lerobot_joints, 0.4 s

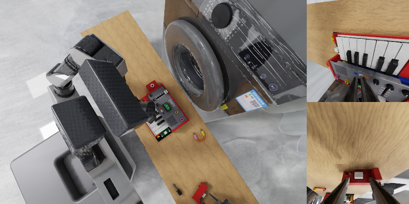R joints -43 136 -87 60 34 19, 237 -480 382, -14 59 -79, -97 -23 0, 36. L joints -61 119 -49 -31 32 133, 265 -12 432, 50 -30 -81, -1 94 -35, 0. Camera 186 -105 1167, 13 19 -97, 83 -56 0
{"right_j1.pos": -43.3, "right_j2.pos": 135.9, "right_j3.pos": -86.6, "right_j4.pos": 59.8, "right_j5.pos": 34.2, "right_j6.pos": 19.2, "right_grip.pos": 40, "left_j1.pos": -61.1, "left_j2.pos": 119.2, "left_j3.pos": -48.6, "left_j4.pos": -30.7, "left_j5.pos": 31.9, "left_j6.pos": 133.0, "left_grip.pos": 0}

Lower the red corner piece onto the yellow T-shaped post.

{"right_j1.pos": -42.1, "right_j2.pos": 135.8, "right_j3.pos": -83.6, "right_j4.pos": 56.1, "right_j5.pos": 34.5, "right_j6.pos": 20.3, "right_grip.pos": 39, "left_j1.pos": -61.1, "left_j2.pos": 119.2, "left_j3.pos": -48.6, "left_j4.pos": -30.7, "left_j5.pos": 31.9, "left_j6.pos": 133.0, "left_grip.pos": 0}
